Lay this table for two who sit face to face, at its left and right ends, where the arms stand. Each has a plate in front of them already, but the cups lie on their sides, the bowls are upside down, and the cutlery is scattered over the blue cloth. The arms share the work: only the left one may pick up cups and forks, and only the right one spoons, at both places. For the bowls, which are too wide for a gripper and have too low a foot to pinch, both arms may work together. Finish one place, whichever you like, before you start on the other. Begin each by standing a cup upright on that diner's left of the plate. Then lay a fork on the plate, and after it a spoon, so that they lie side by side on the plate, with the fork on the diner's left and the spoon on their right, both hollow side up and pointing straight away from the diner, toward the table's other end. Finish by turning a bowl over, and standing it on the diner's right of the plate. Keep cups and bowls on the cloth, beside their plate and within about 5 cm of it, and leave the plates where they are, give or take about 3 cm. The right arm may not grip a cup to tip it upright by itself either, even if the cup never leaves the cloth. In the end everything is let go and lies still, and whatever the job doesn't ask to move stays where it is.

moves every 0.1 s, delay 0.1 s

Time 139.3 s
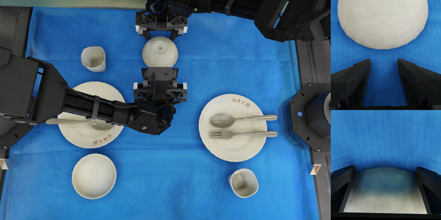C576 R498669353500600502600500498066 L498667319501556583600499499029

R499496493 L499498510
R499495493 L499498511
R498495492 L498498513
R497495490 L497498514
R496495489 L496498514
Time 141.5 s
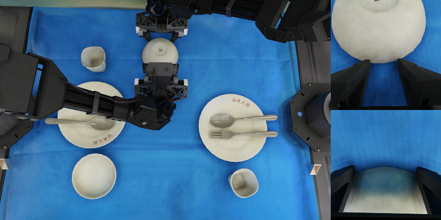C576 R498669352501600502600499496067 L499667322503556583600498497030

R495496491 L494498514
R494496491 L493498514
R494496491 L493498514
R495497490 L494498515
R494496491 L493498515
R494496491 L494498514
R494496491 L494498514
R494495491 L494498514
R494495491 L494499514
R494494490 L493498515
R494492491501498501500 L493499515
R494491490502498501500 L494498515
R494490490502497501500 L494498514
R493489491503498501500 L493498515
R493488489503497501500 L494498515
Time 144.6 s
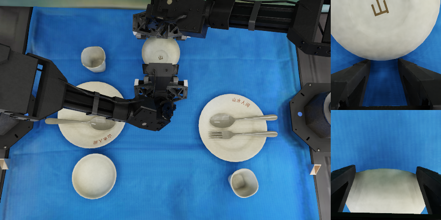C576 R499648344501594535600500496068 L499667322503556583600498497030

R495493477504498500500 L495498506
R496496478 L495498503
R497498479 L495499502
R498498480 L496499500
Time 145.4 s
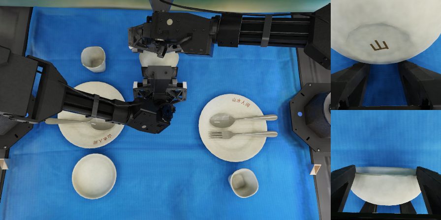C576 R497642330499593537600501499068 L498667320501556583600499499030

R504501495496502499500 L500498492
R506498505496503500500 L501498489
R506496508497504500500 L501498489
R505494508497504501500 L501498490
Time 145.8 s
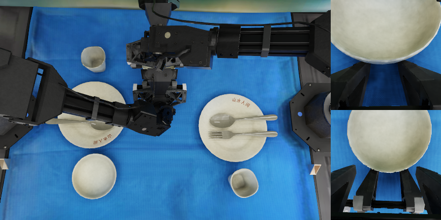C576 R496644321500596529600500501067 L498667318500556583600499500030

R504494507498503501500 L501499490
R504495506498503501500 L501499492
R503493507498503501500 L501498490
R503492509498503500500 L501499489
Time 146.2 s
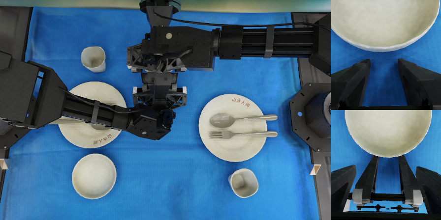C576 R497643316500597524600500500067 L498667316500556583600499500030

R503485512493503500500 L501495485
R501478516489503501500 L501491482
R499468522485504503500 L501478479
R500462529482505503500 L501465479
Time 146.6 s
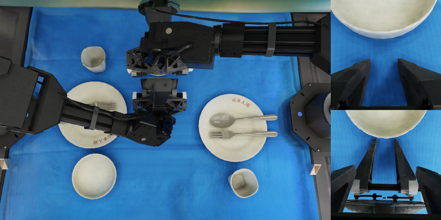C576 R497639312502599511600498503067 L497666310500556583600501500030

R500471530488505503500 L503467486
R501484528496505502500 L504476493
R500494522500504502500 L503487498
R499497521501503502500 L503488499
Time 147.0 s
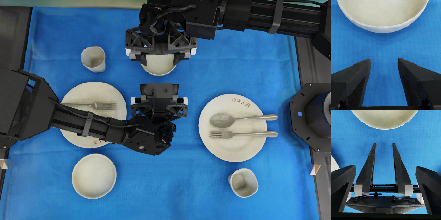C576 R498632314501600500600499501067 L497661307500556583600501500030

R500497521501503502500 L503488499
R499497521502503502500 L503491500
R501499519502503501500 L502495500
R500500514 L501497500
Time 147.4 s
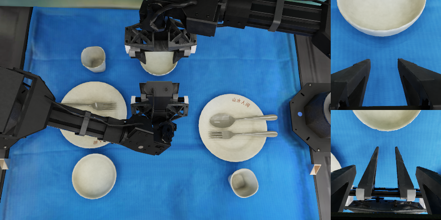C576 R497631317500600500600500499067 L498658307501556583600499499030

R500501508
R500502503
hold
hold
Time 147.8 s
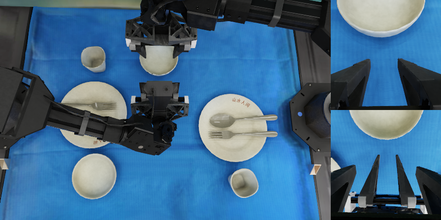C576 R497631319499600501600501499067 L498658307501556583600499499030

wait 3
R510509506500500504490
R520518513500500508490
R520514514499501509494
R522512515500502511489
R523514512500501512490
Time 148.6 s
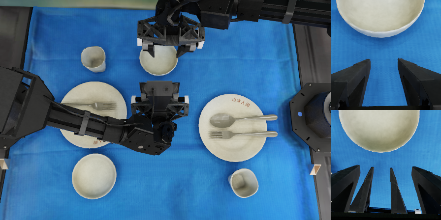C576 R503638324491600501600509499053 L498658307501556583600499499030

R521514511500501512494
R518511510500501510500
R516509507499501508490
R513507504499501506490
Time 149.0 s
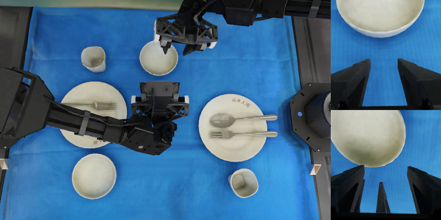C576 R509643328478598501598522499044 L498658307501556583600499499030

R511506503499501505494
R509505502500501504500
R508504502500501503500
R508504502
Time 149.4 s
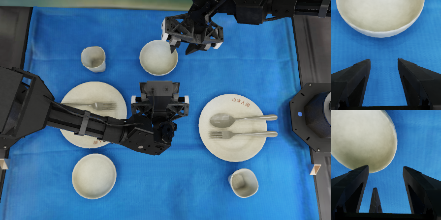C576 R512645330474597501597526499038 L498658307501556583600499499030

R507504502499500503500
R508504502499500503500
R506501501
R504500499
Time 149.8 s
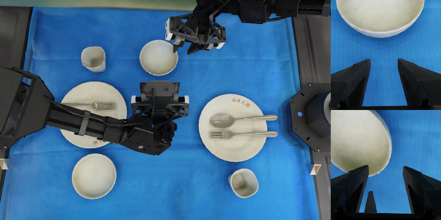C576 R514647331471596501596529499038 L498658307501556583600499499030

R503499497
R502499498
R503499498
R503499498
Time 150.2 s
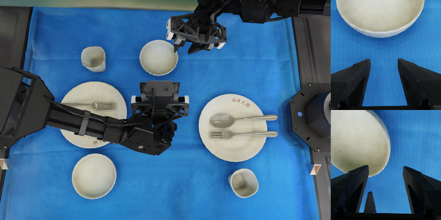C576 R514647331471596501596529499038 L498658307501556583600499499030

R501499499
hold
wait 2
R499506500 L497488495
R497513498 L496474490
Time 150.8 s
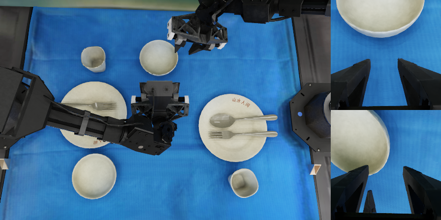C576 R514647331470596501596530499038 L498657307501556583600499500030

R496518498 L484470488
R496522497 L473474489
R496521496 L469482493500500502500
R495520495 L464487498501498502500
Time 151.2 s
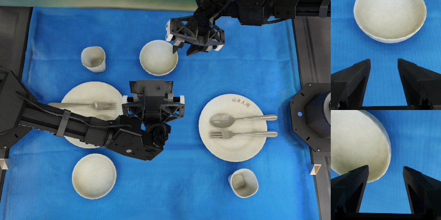C576 R513651332469595502595531498038 L492646303502556583600499499030

R495520496 L459491500501497501500
R495519495 L460494500
R495518495500500499491 L459494499500498501512
R495517495500500499491 L457495500500497502512
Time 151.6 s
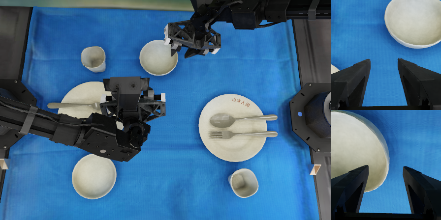C576 R511655332470595502595530498034 L479641303500556583600498502034

R495516495500499499495 L459496500500497502507
R497516495 L458496501500498502513
R497514496 L457496500501498502513
R497512495 L463498500501498502507
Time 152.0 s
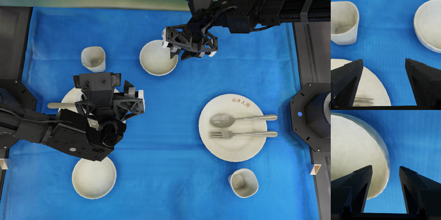C576 R510659332470595502595530498030 L466638303498557582600497505053

R498511495 L465499500501498503513
R497509495 L464499501501499503512
R498508496 L474501501501499503507
R498507496 L485504500
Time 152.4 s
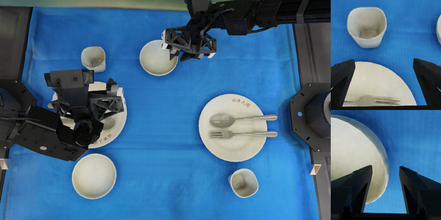C576 R510660332470595502595530498030 L456635303497557582600497506065

R498506496499499499470 L492507500501499503500
R498506496499499499470 L494507500
R498505496499499499484 L495508500
R498505495499499499495 L496507500
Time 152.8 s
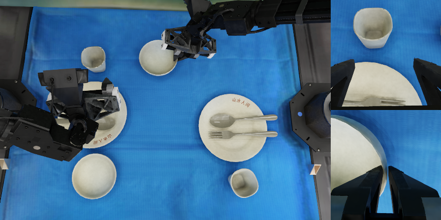C576 R510661332470595502595530498005 L455635303496557582600497507065

R498504496500499499495 L496506500
R499505497500499499495 L498506501
R499504496 L498503500
R500504497
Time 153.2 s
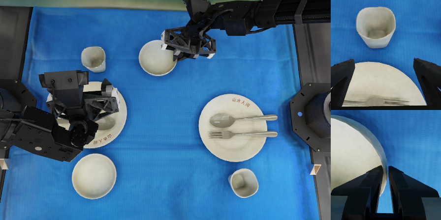C576 R510661331470595502595530498005 L454636303495556583600499507065

R499500497
R499496497
R500488497
R499481498
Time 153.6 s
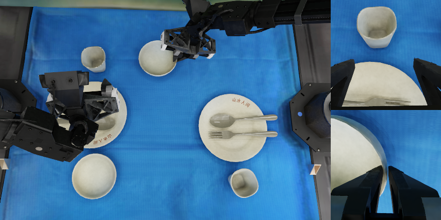C576 R510661331471596501596529498005 L454636303494556583600500507065

R499479500
R497476502
R494474504501501503495
R494474504501502504495
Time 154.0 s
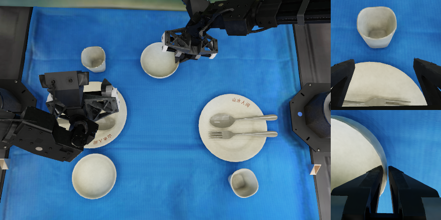C576 R511658329474597499597526499005 L454636303494556583600500507065

R494475505502501504496
R494475505502501504495
R494476505502501504495
R494476505502501504495
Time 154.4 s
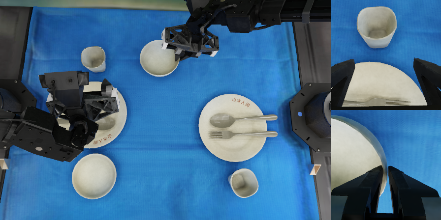C576 R511655329474597500597526499005 L454636303494556583600500507065

R495478506502502504495
R495481505501502503495
R494483505501501504495
R495484505502501504495
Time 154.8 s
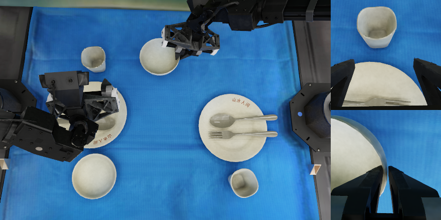C576 R511653329474597499597526499005 L454636303494556583600500507065

R495485505502501504496
R495485505502501504495
R496489504501501503495
R497493503
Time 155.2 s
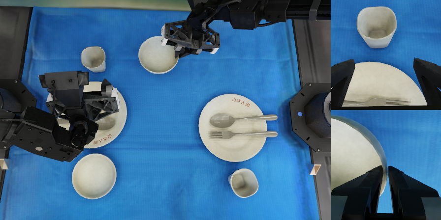C576 R510651330472596501596528499005 L454636303494556583600500507065

R498496503
R499498502
R500498502
R501499502
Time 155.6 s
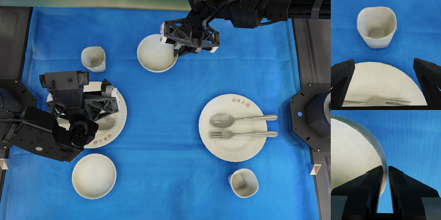C576 R510650330471596501596529499005 L454636303494556583600500507065

hold
hold
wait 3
R515501498500498500495
R530502497500496499495
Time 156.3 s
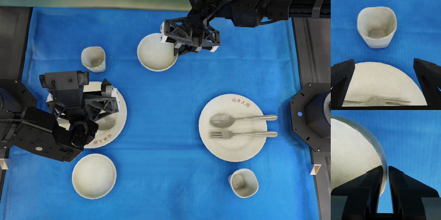C576 R510649330470595501595530499005 L454636303494556583600500507065

R536504498500495499496
R540507498500495498495
R543509494499493498495
R546509493499493499495
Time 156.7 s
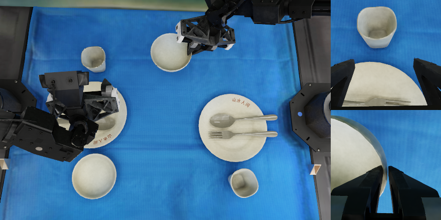C576 R523649330470595500595530506005 L454636303494556583600500507065

R535509494499495499496
R535508495499495498496
R539509493499493498496
R545509493499492498496
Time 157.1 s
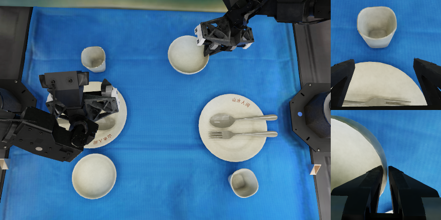C576 R534649329469595499594531514005 L454636303494556583600500507065

R535510494498495498496
R535511493497495498496
R539511490497493497495
R546512491497493497495
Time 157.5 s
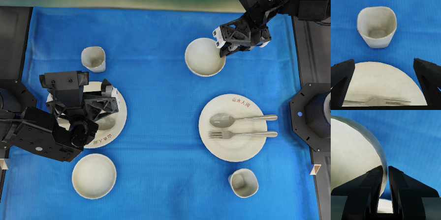C576 R546649329469595497593531522005 L454636303494556583600500507065

R534511492497496497496
R530513492497497498495
R528516491497496498496
R529517491497496497496
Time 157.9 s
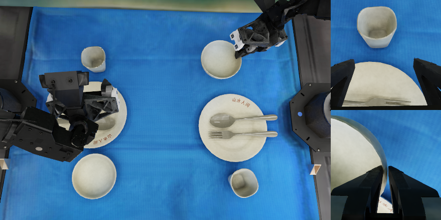C576 R557651328470595495591530527005 L454636303494556583600500507065

R523519492497498497496
R516521491497499498495
R512520492497500498495
R510518491496500497495
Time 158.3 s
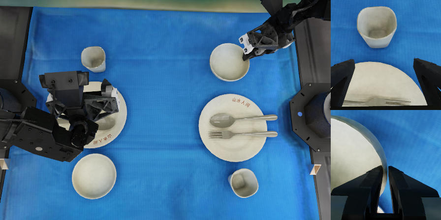C576 R562654329470595496591530529005 L454636303494556583600500507065

R509518492496499497496
R507519491496499497495
R506520491496500497495
R506518491496500497495
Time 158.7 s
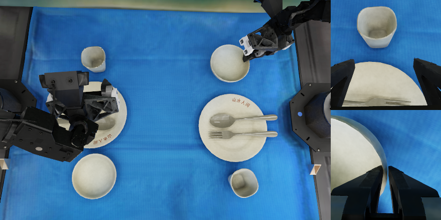C576 R562656329470595496591530529005 L454636303494556583600500507065

R506518490496499497495
R506518490496499497496
R506516490496499497496
R506514490496499497496
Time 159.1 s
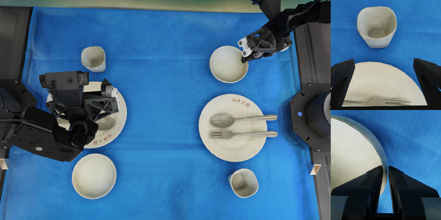C576 R562658329470595497591530529005 L454636303494556583600500507065

R507513489495499497496
R506512490496499497496
R507511490496499497496
R507512490495500497496
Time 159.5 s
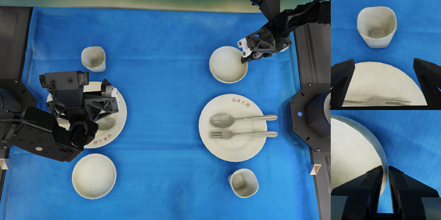C576 R563659328470595496591530529005 L454636303494556583600500507065

R505508493497499498496
R503505495
R501503498
R501502498
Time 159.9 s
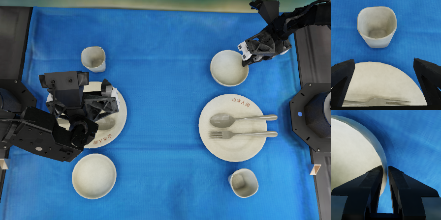C576 R563661327471596493591530528005 L454636303494556583600500507065

R501502497
R501502498
R501502498
R501501499
hold
R501500499500500500520
R501500500499500499520
R499498501500500500515
